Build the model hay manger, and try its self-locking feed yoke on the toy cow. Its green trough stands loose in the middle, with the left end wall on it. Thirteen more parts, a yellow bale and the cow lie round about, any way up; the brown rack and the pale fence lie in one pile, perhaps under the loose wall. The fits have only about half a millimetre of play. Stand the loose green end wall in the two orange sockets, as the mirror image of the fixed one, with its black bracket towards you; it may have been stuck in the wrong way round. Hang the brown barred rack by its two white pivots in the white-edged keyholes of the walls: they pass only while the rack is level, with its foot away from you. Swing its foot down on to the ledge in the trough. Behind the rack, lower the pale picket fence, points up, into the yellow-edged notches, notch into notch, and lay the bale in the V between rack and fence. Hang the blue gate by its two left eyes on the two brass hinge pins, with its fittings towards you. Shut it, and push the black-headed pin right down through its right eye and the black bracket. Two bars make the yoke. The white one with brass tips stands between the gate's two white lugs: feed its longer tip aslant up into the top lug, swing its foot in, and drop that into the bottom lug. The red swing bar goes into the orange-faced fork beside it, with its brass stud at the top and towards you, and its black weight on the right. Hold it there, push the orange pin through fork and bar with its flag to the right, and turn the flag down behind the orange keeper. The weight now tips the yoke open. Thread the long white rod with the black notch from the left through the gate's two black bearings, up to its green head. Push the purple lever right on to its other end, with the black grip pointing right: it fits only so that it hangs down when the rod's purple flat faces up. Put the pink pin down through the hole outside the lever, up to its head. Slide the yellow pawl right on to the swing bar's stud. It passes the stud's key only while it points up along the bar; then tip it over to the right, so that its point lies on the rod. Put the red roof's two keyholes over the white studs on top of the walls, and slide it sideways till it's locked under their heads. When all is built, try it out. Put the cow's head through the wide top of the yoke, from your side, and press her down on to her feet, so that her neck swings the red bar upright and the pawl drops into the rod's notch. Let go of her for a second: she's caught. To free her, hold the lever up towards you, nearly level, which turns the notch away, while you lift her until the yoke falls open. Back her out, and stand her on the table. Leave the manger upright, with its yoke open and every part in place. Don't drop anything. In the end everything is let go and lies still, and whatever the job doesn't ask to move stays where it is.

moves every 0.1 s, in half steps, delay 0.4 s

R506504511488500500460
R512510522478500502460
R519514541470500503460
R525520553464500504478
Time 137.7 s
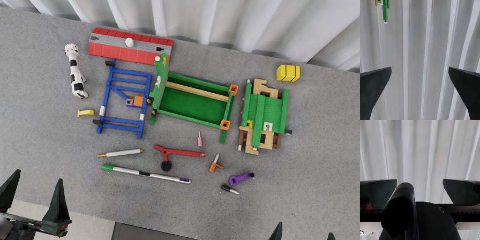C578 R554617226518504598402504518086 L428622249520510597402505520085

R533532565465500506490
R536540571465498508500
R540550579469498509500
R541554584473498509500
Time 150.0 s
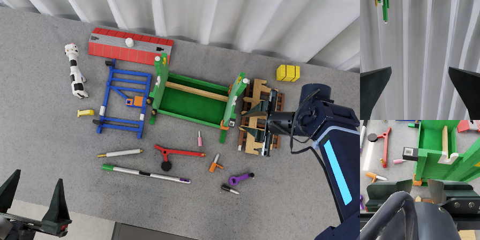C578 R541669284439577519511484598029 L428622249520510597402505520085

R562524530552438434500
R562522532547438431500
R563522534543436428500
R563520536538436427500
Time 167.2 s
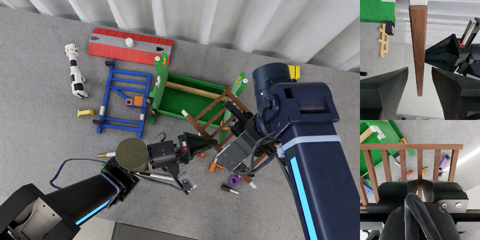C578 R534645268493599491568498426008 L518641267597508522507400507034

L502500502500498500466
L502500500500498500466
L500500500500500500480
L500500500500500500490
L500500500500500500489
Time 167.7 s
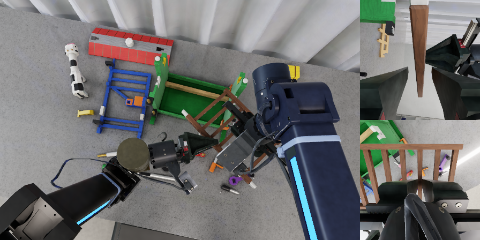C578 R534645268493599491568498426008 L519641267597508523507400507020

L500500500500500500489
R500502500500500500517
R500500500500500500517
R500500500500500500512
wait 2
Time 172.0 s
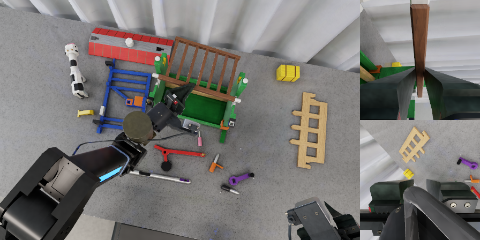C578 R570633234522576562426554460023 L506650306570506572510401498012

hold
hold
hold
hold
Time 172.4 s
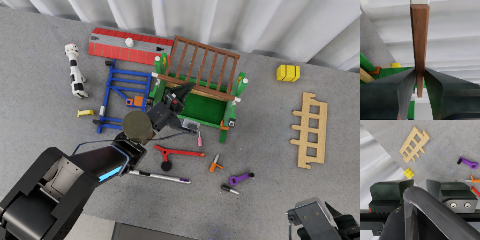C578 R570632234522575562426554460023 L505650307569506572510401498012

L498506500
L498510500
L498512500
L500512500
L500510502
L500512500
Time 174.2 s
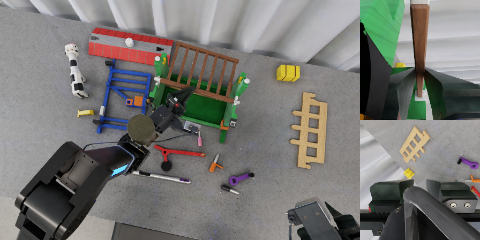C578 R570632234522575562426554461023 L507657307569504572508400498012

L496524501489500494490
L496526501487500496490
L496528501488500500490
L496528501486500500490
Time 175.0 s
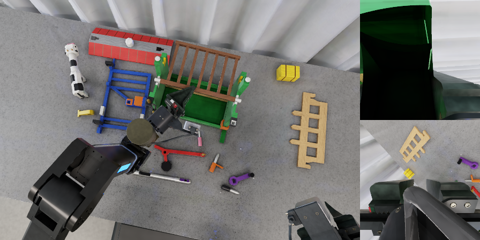C578 R570632234522575562426554461023 L507656307569495572499400494011

L498514500
L496498503
hold
L500500500488500504490
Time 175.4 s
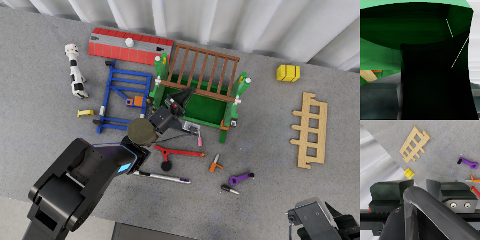C578 R570632234522575562426554461023 L507660307570500572500400501012

L500500500475500506490
L500498500467500508490
L502502500465502510490
L502502500465502510490
L502502500465502510490
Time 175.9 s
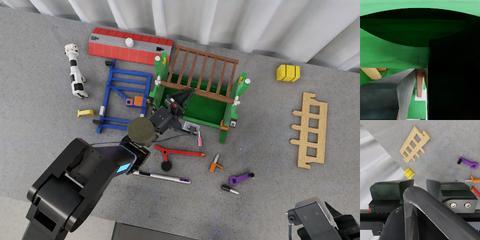C578 R570632234522575562426554461023 L507660307570506571502400508012

L502502498465502510490
L502504498463502510490
L502504498463502510490
L502504498465502510490
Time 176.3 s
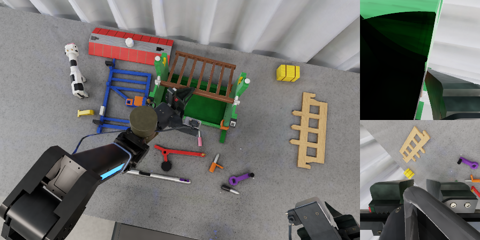C578 R570632234522575562426554461023 L507660307569526568507405530011

L501504496465502510490
L499502496465500510490
L499504496465500510490
L499504496465500510490
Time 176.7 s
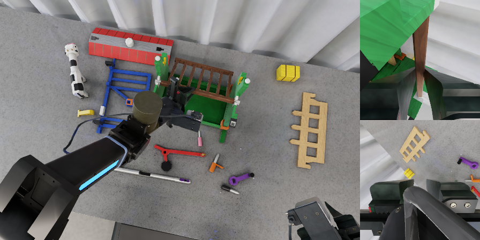C578 R570632234522575562426554461023 L507661307567545559513415551011

L497504496463500510490
L497504496465500508490
L497504496465500508490
L499502494465502510490
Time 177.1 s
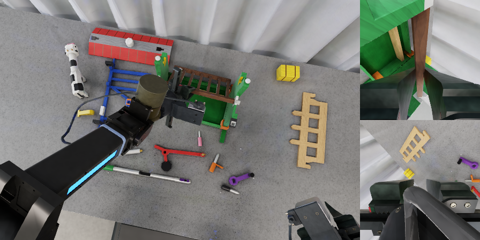C578 R570632234522575562426554461023 L507662306564561547518429569011

L499502496477500506490
L499502496490500502490
hold
hold
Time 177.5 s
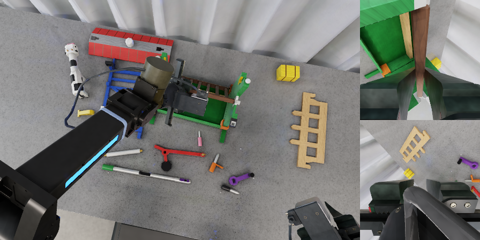C578 R570632234522575562426554461023 L507662306559574531522448583011

hold
L502500500500500500523
L502500500500500500523
L502498502502502500518
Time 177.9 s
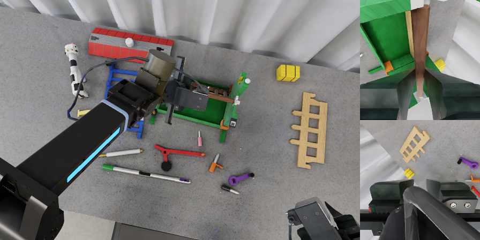C578 R570632234522575562426554461023 L507662306559576529522451584011

L509486505506504497500
L509484505505504495500
L509486503505504495500
L506488501504504497500
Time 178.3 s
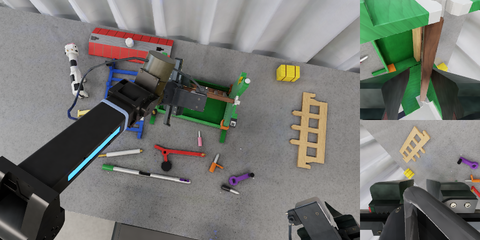C578 R570632234522575562426554461023 L505664305556578527521454586033

L504492499
L502496500
L502496500
hold
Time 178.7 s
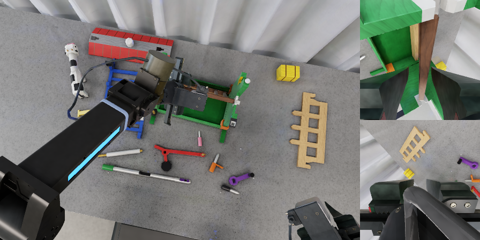C578 R570632234522575562426554461023 L506663306558576528521452585033

hold
hold
hold
hold
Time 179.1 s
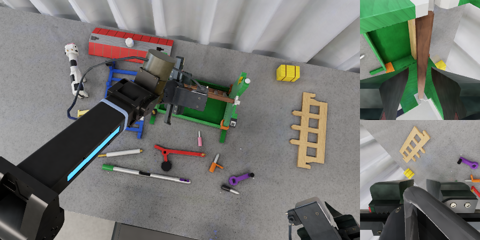C578 R570632234522575562426554461023 L506663306558576528522452585033

hold
R512508522489494494506 L488480490
R521514543476490490506 L477460482500498500500
R533528563465486484500 L454450479500490500500
R536540571460482480500 L436458480500482502500
R537554573458478479500 L415466478499472504500
R536560571458478481500 L401466478501466506500
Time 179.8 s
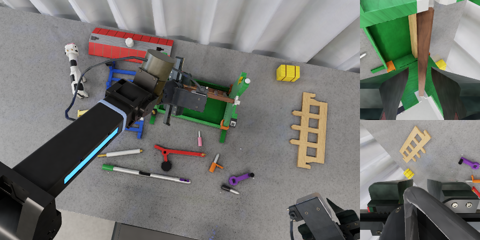C578 R572634240522580556429553453029 L504657303558576529521452585033

R534562569459478483500 L396468473501464506500
R532564570461478484500 L393474469503464504500
R529568566461476484500 L392478463503462504500
R529572562459476487500 L392478463503462504500
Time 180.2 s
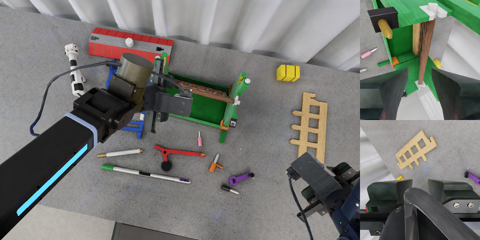C578 R578642254525588540440547435029 L490650298553577535512452587033

R528578558460476489500 L395478465503462504500
R527584554460476489500 L392480463502464502500
R524590545460476489500 L390482464502464502500
R521596539458474491500 L390480462505464503500
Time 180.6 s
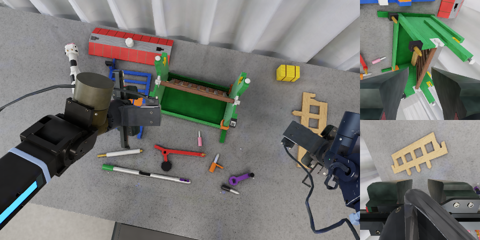C578 R584653271529593524454536419029 L471644290542578547494451587033

R516596522458476493500 L392480459503462504500
R512594508460478493500 L391482457501462504500
R507582495464480494500 L391484454501462504500
R504574489469482497500 L392484449501462504500
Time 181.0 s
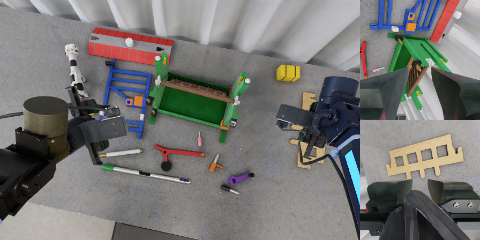C578 R590671285533594508470518406029 L448638281528577558474448582033

R502546486477488498500 L398486446501464504500
R501524482486494498500 L403490443501464504500
R499510484492498499500 L418496445501468504500
R500510486492498499500 L431498449500470502500
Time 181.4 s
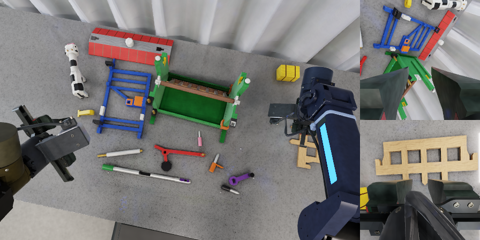C578 R591683288535594498480505402029 L431634273515576563459447574033

R500506490494498499500 L459502470498482502500
R500506488494498499500 L482504489498490500500
R498510488494498501500 L493506497
R499504494 L494502499
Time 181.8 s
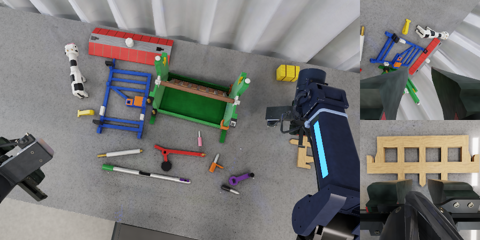C578 R591686287536593495482502402029 L415632263501575566446445564033

L494502499
R500504498 L494502499
R500504498 L494502499
L496500499
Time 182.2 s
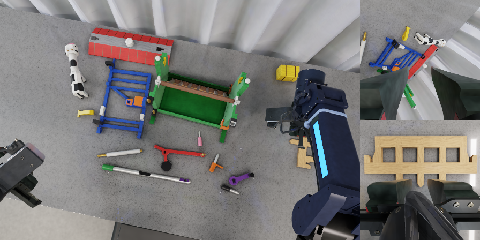C578 R591686286536593493482500402029 L414632262500576565445446563033

hold
hold
hold
hold
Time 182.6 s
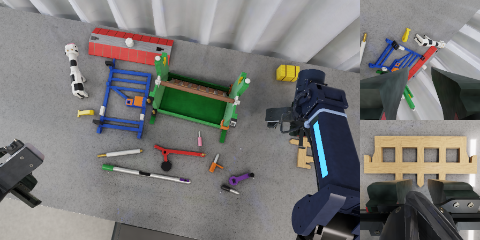C578 R591686286536593493483499402029 L413633262498576565444446562033

R502510500
R504520499
R506526499
R506524501
R507522503
R509522503
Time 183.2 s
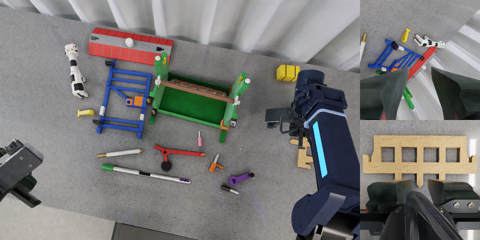C578 R591688286536593493483499401029 L413632262498576565444445562033

R509516503
R506510501
R505504503
R502502502
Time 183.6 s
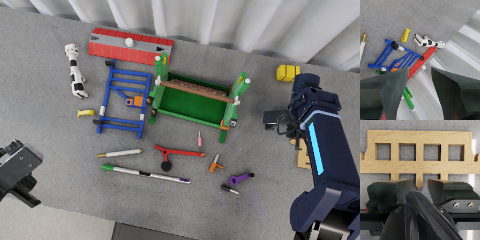C578 R591693285536593493483499401029 L413632262498576565444445562033

hold
hold
hold
R502500500500502500471
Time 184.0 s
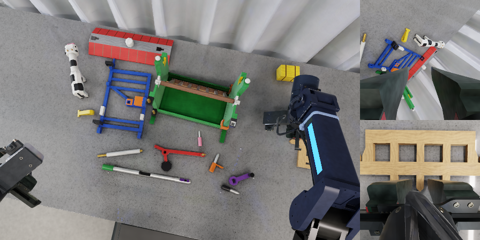C578 R592694286536593493483499401029 L413632262498576565444445562033

R502500500500502500471
R500502498500502500485
R500502498500500500487
R500500500500500500487
R500500500500500500487
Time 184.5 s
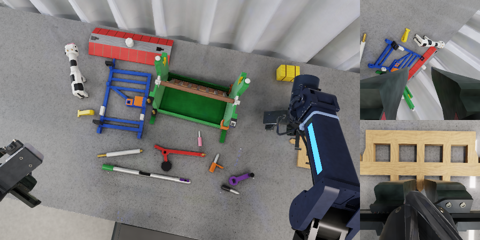C578 R592694286537593493483499401014 L413632262498576565444445562033

hold
R500488498
R502474498
R498450500500502500490
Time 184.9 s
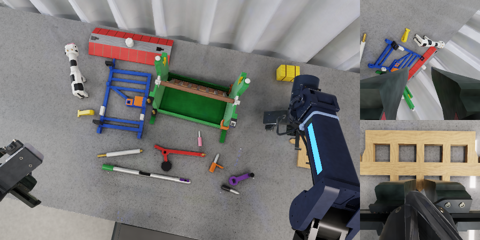C578 R592694286537593493483499401014 L413632262498576565444445562033

R497426505502502500490
R480400512514510498490
R462386515524516496490
R446386517532522497490
R439390522538524496490
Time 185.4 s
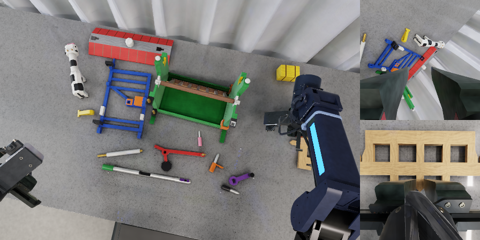C578 R592689285535593491482498402014 L413632262498576565444445562033

R439394522542528499490
R439394522547530500490
R439394522549530504490
R439396521552532507490
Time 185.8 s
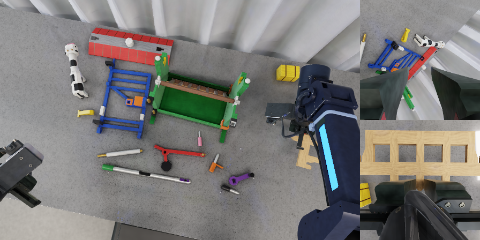C578 R583670286535594501470512405014 L413632262498576565444445562033

R438398515553532511490
R439398512553532513490
R436402515556532517490
R432406520558532519490
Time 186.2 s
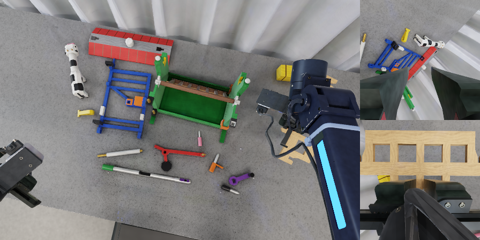C578 R571652287535592519454535418014 L413632262498576565444445562033

R428414530559534523490
R425418537561534524490
R424426543562534528490
R425430547562534528490
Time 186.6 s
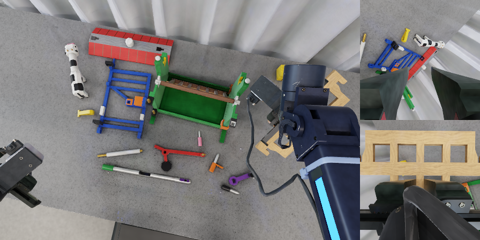C578 R559637287532586539436550442014 L413632262498576565444445562033

R426434553560534532490
R424436553560532532490
R422438554561532536490
R417442550559530539490
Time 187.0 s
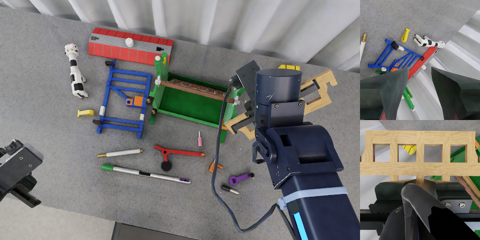C578 R541627294528574561417551476014 L413632262498576565444445562033

R419444548556528543490
R421444546554526546490
R431444548550522544490
R441446548545520541490
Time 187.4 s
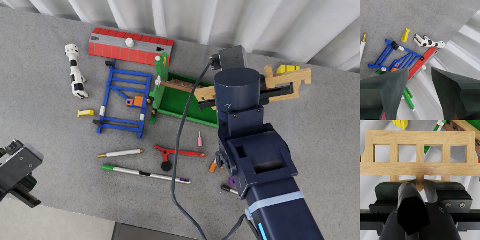C578 R527622301525560576407537502014 L413632262498576565444445562033

R465456559533514529490
R491466566526510520490
R510494561516508510490
R515518552511506504490
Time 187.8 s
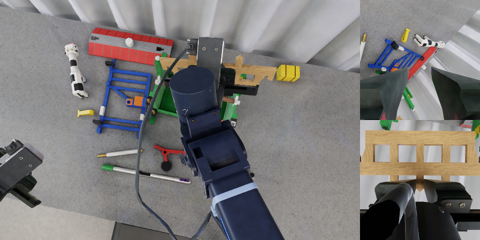C578 R512618309521546586402510519014 L413632262498576565444445562033

R507542527509502503490
R497552509511500502490
R495542497512502502490
R495528495512502502490
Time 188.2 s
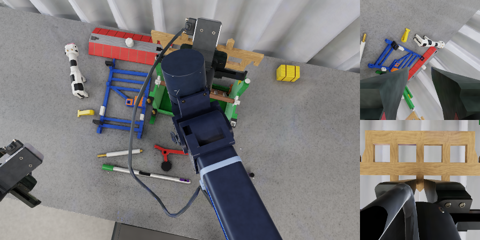C578 R512621320522541588403502524014 L413632262498576565444445562033

R498498500512502502490
R499478506512504502490
R499470508512504502490
R499472506510504500490
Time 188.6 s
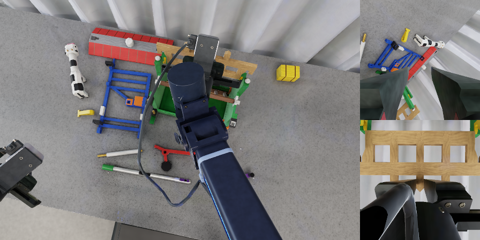C578 R513636318522542588403501523014 L413632262498576565444445562033

R499474506510504500490
R499476506508504501490
R499480504506502501490
R500488502
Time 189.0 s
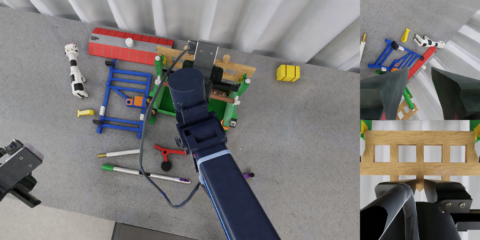C578 R513636318521541589403501523014 L413632262498576565444445562033

R500492500
R500494500
R500494500
R500496500
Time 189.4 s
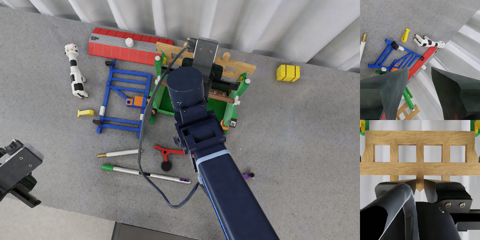C578 R513634319522539590403500524014 L413632262498576565444445562033

R500496500
hold
hold
hold
hold
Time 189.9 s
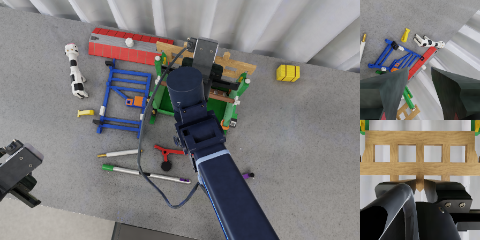C578 R513634319523538590403500525014 L413632262498576565444445562033

R500518500
R500536500
R500554500
R500564498
R500544498
R500526500
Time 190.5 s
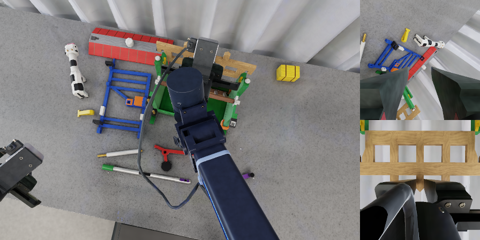C578 R513634319523537590403499525014 L413632262498576565444445562033

R498522502
R500530500
R500536500
R500532500
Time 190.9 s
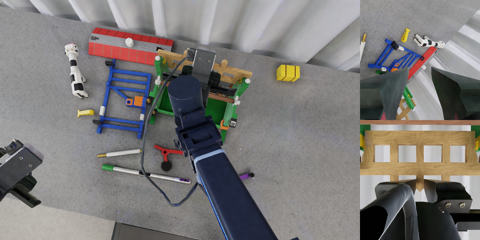C578 R513642319523537590403499525014 L413632262498576565444445562033

R500532500
R500524500
R500522500
R500524500
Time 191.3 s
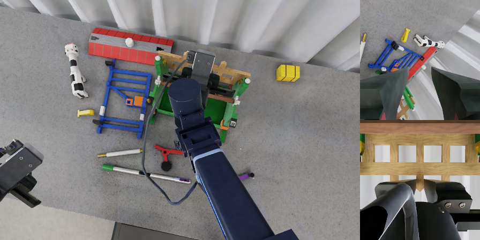C578 R513646319523537590403499525014 L413632262498576565444445562033

R500526498
R500526498
R500526500
R500526500
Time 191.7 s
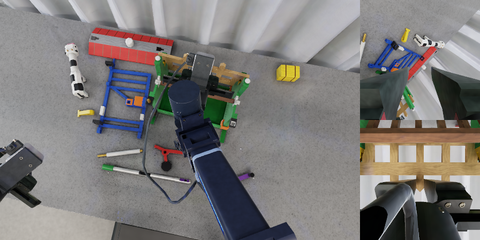C578 R513648319523537590403499525014 L413632262498576565444445562033

R500522498
R498518498
R500514498
R500514498
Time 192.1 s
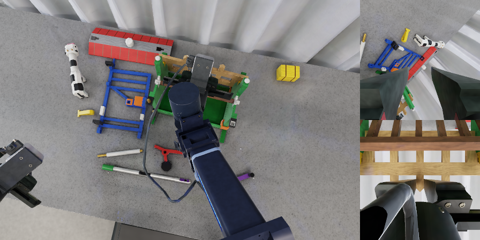C578 R512651319523537590403499525014 L413632262498576565444445562033

R498514498
R498514498
R498512498
R498508498
R500506500
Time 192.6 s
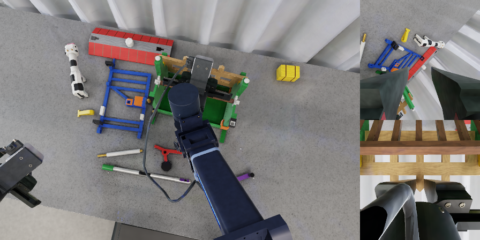C578 R512651319523537590403499525014 L413632262498576565444445562033

R500506500
R500506498
hold
hold
